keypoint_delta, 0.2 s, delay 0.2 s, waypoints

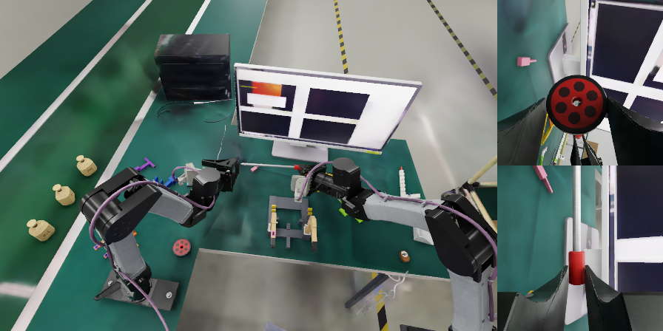R 176 753 560, -72 31 63, 7 -86 51, 16. L -50 745 564, 23 26 94, 4 -96 26, 59. Camera 869, 0 79 61, 100 0 0

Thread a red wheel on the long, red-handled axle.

R499500499502487509500514493 L498497506510539487512459509
